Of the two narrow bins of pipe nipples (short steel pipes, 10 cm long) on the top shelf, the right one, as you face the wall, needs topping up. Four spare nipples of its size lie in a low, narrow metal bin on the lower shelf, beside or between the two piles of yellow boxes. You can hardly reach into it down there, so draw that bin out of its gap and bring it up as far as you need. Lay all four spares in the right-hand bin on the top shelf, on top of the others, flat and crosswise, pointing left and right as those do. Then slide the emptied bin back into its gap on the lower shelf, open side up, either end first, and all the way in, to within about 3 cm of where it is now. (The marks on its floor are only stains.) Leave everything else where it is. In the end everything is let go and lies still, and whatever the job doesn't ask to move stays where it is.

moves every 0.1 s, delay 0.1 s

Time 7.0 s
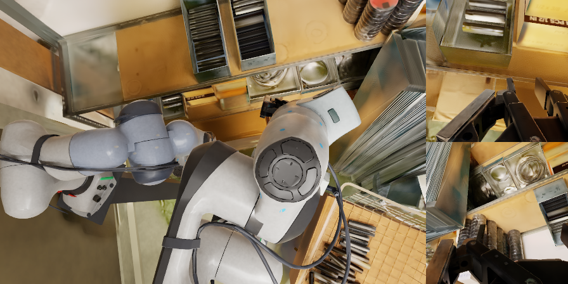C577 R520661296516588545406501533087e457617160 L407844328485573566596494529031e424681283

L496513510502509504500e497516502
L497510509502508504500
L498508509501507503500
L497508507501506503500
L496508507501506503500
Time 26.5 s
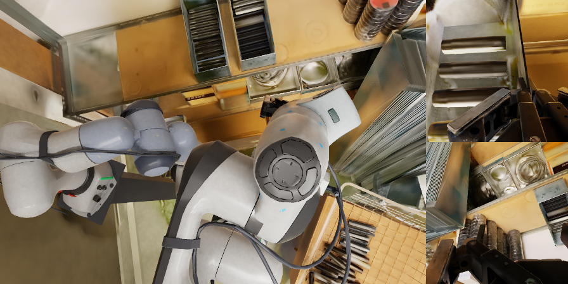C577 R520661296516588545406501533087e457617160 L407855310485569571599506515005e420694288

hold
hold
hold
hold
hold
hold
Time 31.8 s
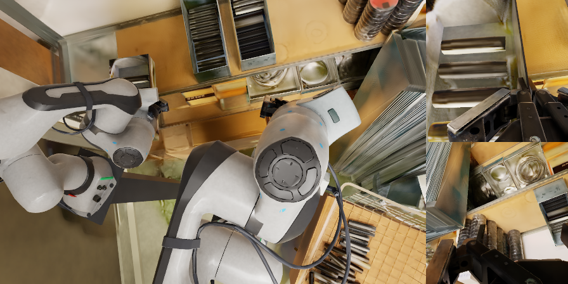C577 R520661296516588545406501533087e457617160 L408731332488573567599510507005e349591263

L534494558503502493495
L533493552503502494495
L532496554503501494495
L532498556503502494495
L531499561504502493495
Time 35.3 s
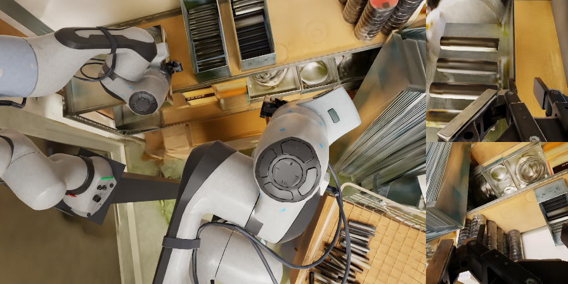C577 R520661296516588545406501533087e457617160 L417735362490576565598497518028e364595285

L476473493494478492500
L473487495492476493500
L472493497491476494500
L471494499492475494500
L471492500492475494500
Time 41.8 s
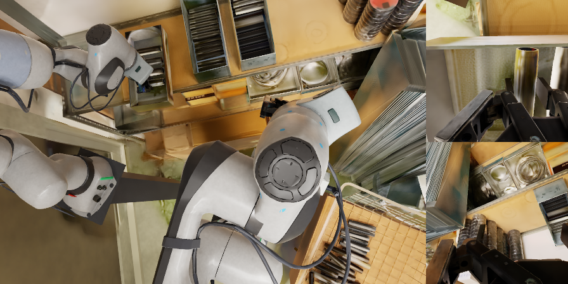C577 R520661296516588545406501533087e457617160 L397752350500600499489501599035e362596290

L502504502501502501465
L500503502501501501466
L498503503501501501474
L498503502500500501474
L498503502500500501474
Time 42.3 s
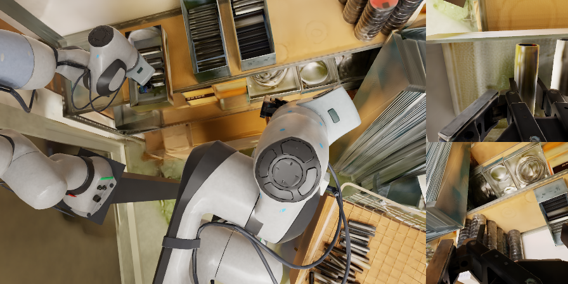C577 R520661296516588545406501533087e457617160 L398752350501600500491500600026e362596290

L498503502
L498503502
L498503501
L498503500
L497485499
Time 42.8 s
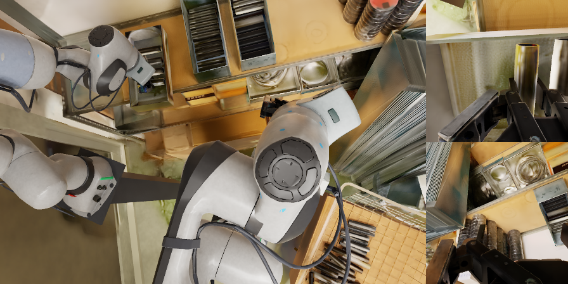C577 R520661296516588545406501533087e457617160 L398752350500600500491500600026e362596290

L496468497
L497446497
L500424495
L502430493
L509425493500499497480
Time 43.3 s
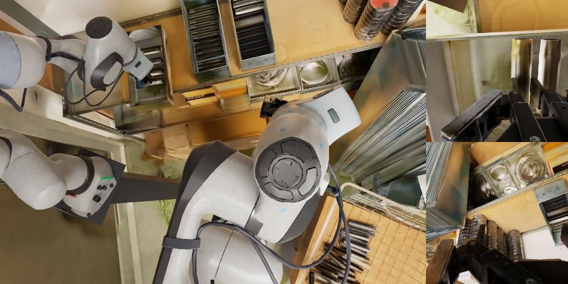C577 R520661296516588545406501533087e457617160 L398744352498600500491500600015e358594286

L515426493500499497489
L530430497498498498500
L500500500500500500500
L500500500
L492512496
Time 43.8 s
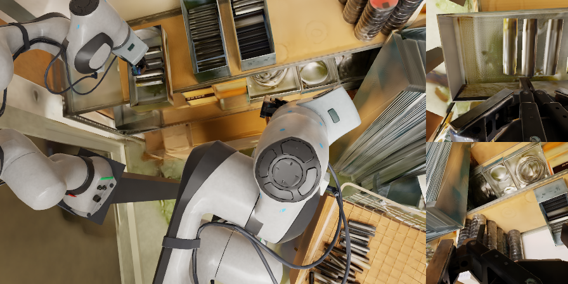C577 R520661296516588545406501533087e457617160 L403726354500600500490500600000e349591275

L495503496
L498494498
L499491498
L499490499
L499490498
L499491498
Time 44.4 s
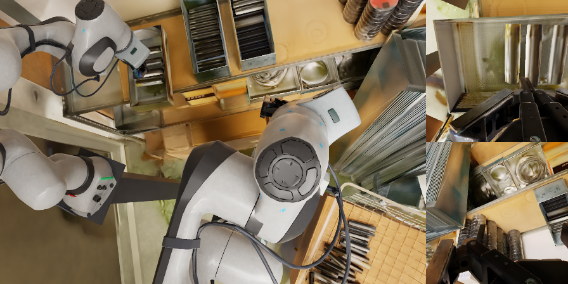C577 R520661296516588545406501533087e457617160 L402730354498600499490500600000e351592278

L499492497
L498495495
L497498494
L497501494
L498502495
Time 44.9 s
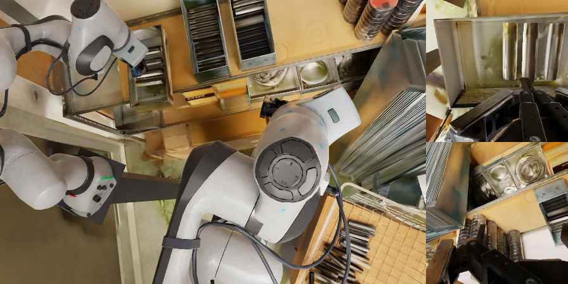C577 R520661296516588545406501533087e457617160 L402728354499600500491499600000e349591276

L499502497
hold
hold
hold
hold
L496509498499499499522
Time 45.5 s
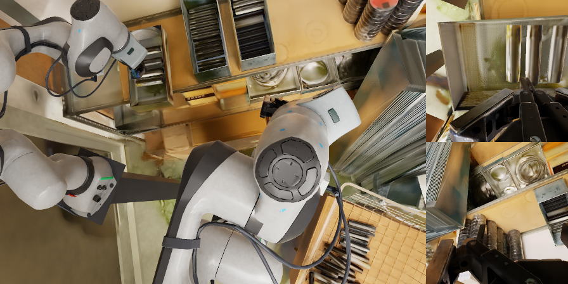C577 R520661296516588545406501533087e457617160 L401728353499600500491500600000e349591275

L491518495498499498522
L488526493498499497538
L488530494498498496526
L492528497499498496516
L496527500499498497508
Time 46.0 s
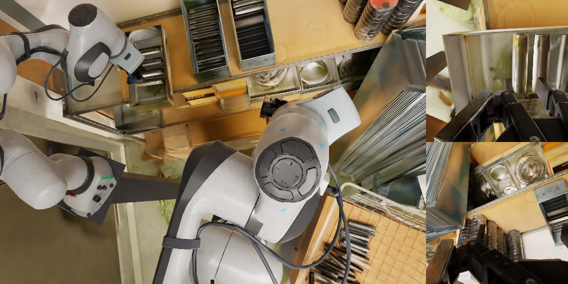C577 R520661296516588545406501533087e457617160 L397733350500600498492502600037e349591276

L500525503499498498500
L502524505
L503522505
L503521506
L503521506
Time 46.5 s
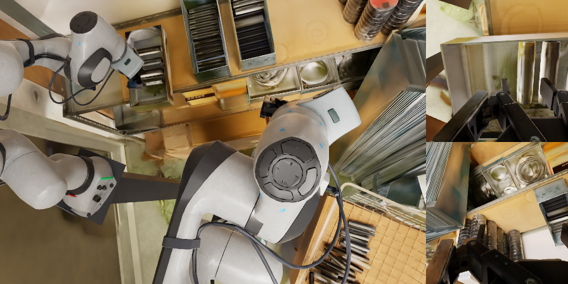C577 R520661296516588545406501533087e457617160 L396738349501600497492503600043e351592279

L504518505
L504517505
L504516505
L504514505
L504513505
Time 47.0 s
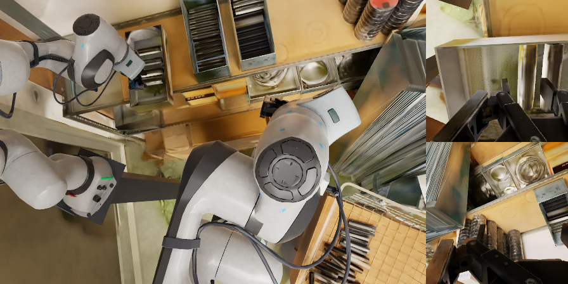C577 R520661296516588545406501533087e457617160 L395741349501600497492503600043e353593281

L505512505
L505511505
L505510505
L505510505
L504509504
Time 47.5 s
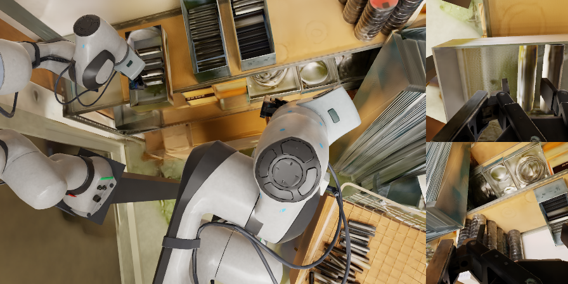C577 R520661296516588545406501533087e457617160 L396742349502600497491503600043e354593282

L503507503
L503503504
L502500504
L501498503
L500498501
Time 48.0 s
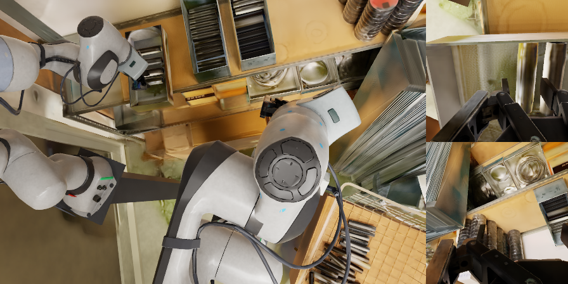C577 R520661296516588545406501533087e457617160 L397745350502600497490503599043e357594285

L499498499
L499499498
L499499497
L499499497
L499499497
L499499497
L499499497
L499499497
L498501495
L497504494499501501500
L497508494
L498511496
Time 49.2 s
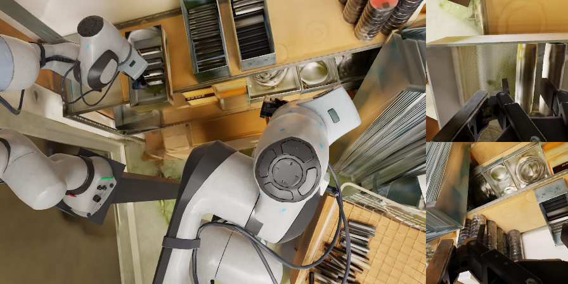C577 R520661296516588545406501533087e457617160 L396745350502600497490503599043e357594285

L499513498
L500515500501500502500
L501514502
L501515503
L501515504
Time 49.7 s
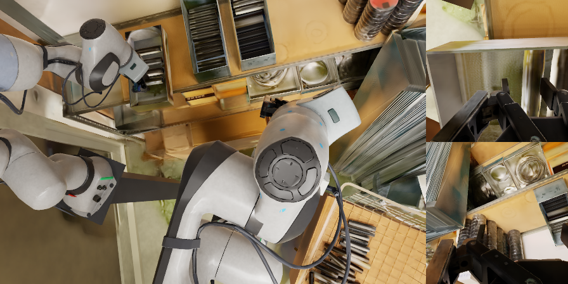C577 R520661296516588545406501533087e457617160 L395748348501600496491504600043e358594286

L501514503
L501514502
L502513502502500501500
L503511503
L504509503
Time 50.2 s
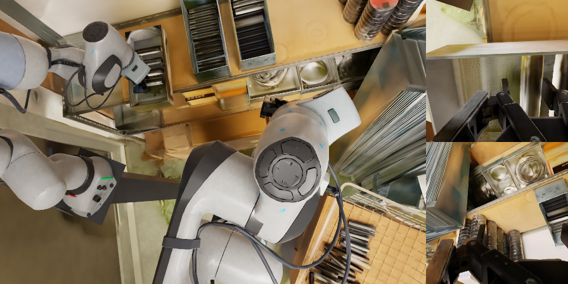C577 R520661296516588545406501533087e457617160 L395751348500600496491504600043e360595288

L504507503
L504506503
L503505503
L503505503
L503505503
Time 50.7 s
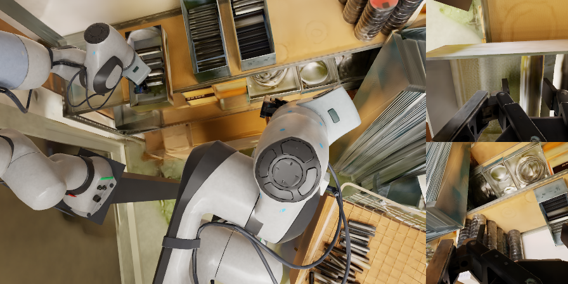C577 R520661296516588545406501533087e457617160 L395752349500600497492503600043e361596289

L502504502
L501502502
hold
L501499502
L500498502
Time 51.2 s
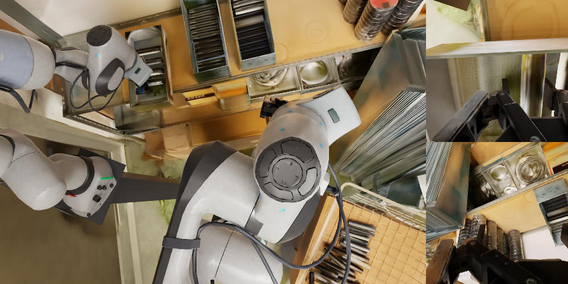C577 R520661296516588545406501533087e457617160 L396753349500600498491502600043e362596290

hold
hold
hold
hold
hold
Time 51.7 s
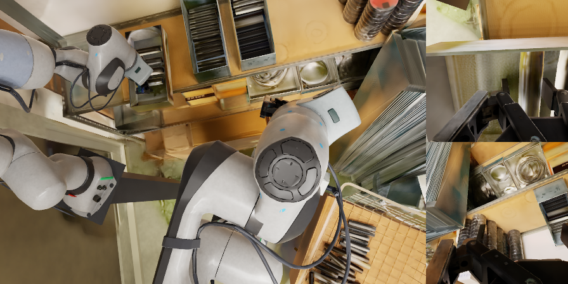C577 R520661296516588545406501533087e457617160 L396753349500600498491502600043e362596290

hold
hold
hold
L500499499500500500460
L500499499500500500460
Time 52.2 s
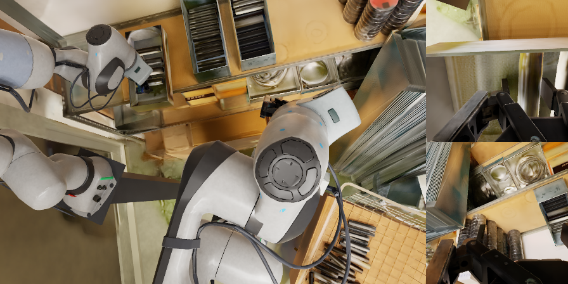C577 R520661296516588545406501533087e457617160 L396753349500600498491502600043e362596290

L500499499500500500460
L500500499500500500473
L500500499500500500474
L500500499500500500474
hold
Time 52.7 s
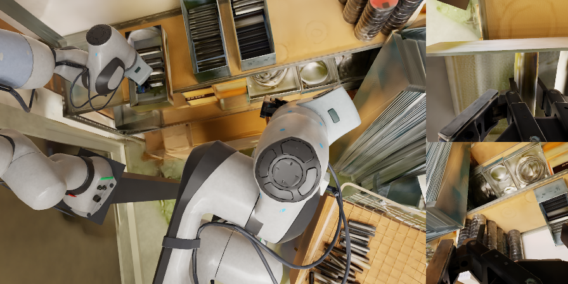C577 R520661296516588545406501533087e457617160 L396753349500600498491502600026e362596290

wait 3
L499482500
L500464500
L500441501
L500422503
L506414505
L513413506
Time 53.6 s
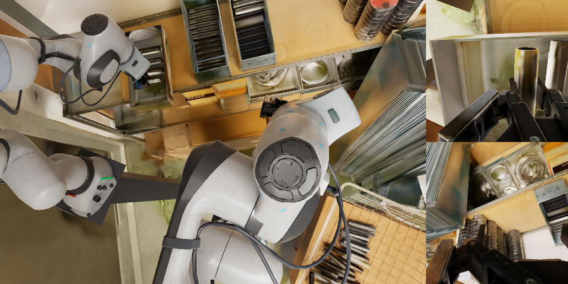C577 R520661296516588545406501533087e457617160 L397740349499600496490504599026e355593283

L528423509501500499490
L541434511500499499490
L550455513
L554473514
L555486513498500500490
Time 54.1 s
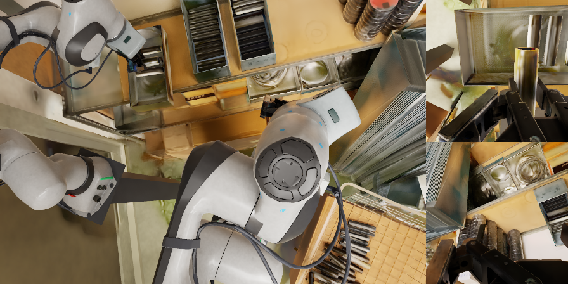C577 R520661296516588545406501533087e457617160 L407714353501600498489503599026e345591271

L543497511497500500490
L545502512496499499490
L548503513496499499490
L554502514496498498490
L546501511497499499490
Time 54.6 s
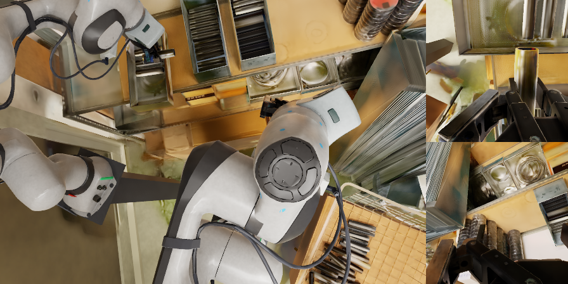C577 R520661296516588545406501533087e457617160 L421711356500600497489503599026e352592276

L548502511497499499490
L550502512496499499490
L555502513496499498490
L546502511497499498490
L548504511497499498490
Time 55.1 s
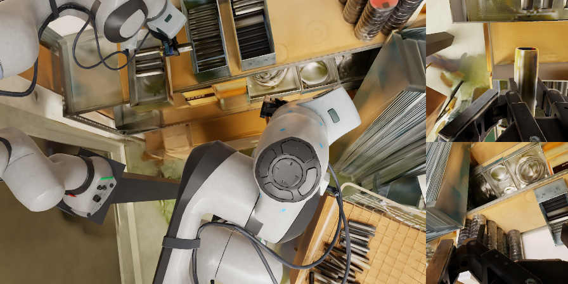C577 R520661296516588545406501533087e457617160 L435711360501600495488505599026e361594283

L550505511497499499490
L555504512496498498490
L546504510497499499490
L549506511497499499490
L550508512497499499490
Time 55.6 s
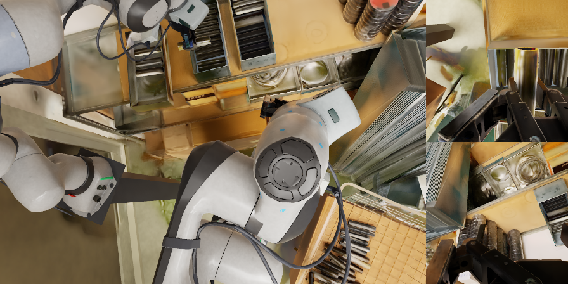C577 R520661296516588545406501533087e457617160 L449711364502600494487507599026e370598290

L556508512497499498490
L547508510497499498490
L549510510497499498490
L551511511497499499490
L555511512497499499490
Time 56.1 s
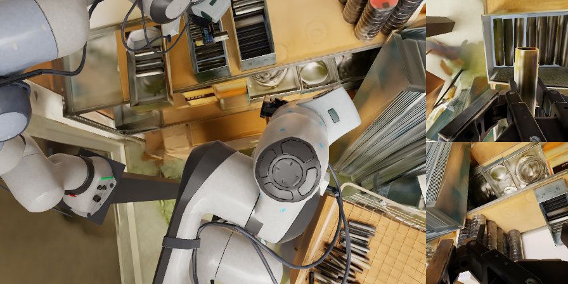C577 R520661296516588545406501533087e457617160 L462713367503600492486508599026e379604296

L547510509497499499490
L549513510497499498490
L549514510497499498490
L549513510497499498490
L546513508
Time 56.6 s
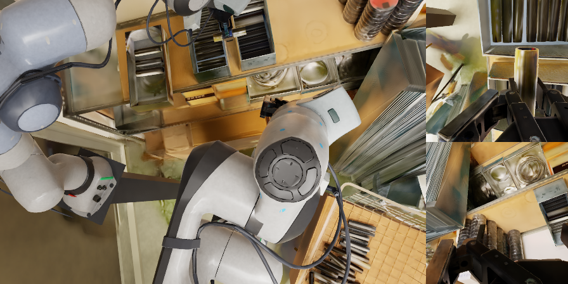C577 R520661296516588545406501533087e457617160 L476716371503599490485510598026e387613302

L537510505
L533510504
L529509503
L527507502
L526507501
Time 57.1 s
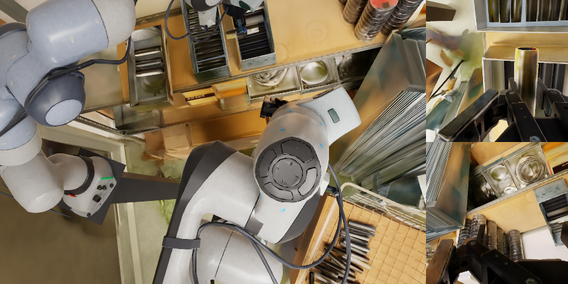C577 R520661296516588545406501533087e457617160 L484718374503599490484511598026e393620306

L525507500
L524507500
L523508499
L522508499
L520507499
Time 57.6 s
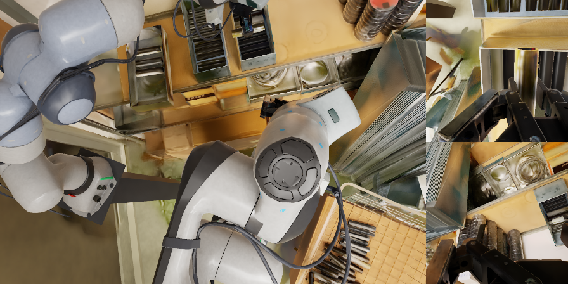C577 R520661296516588545406501533087e457617160 L489720375504599489484511598026e396624308

L518506498
L515505497
L513504496
L512504496
L512503496
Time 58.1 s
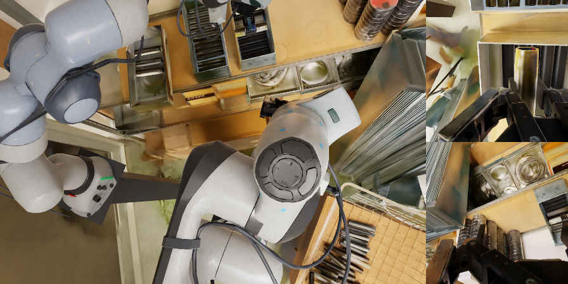C577 R520661296516588545406501533087e457617160 L491720376504599489484511598026e398627309

L511504496
L508503498
L504503500
L500501502
L497499503
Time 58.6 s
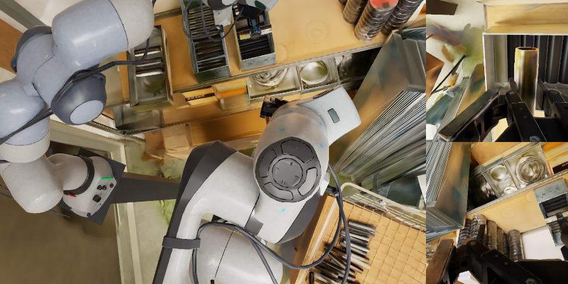C577 R520661296516588545406501533087e457617160 L494722374505599488485512598026e399629309

L497498502
L498498500
L499498499
L499499498
L499499498
L498499499
L498499499
L498499499
L496501499499500501490
L494503498
L495514498498500501490
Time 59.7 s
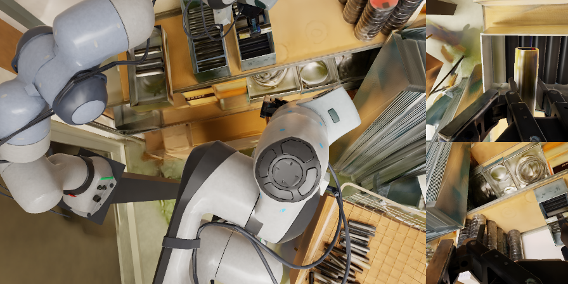C577 R520661296516588545406501533087e457617160 L494722375504599488484512598026e400629309

L496525497498500502490
L498535497
L499542498
L502545498
L504545499500500500490
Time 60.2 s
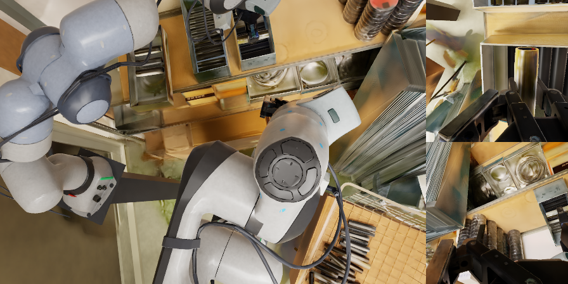C577 R520661296516588545406501533087e457617160 L492729373501599486484514598026e401632310

L504542499
L502543500
L502539501
L502535502
L502525501
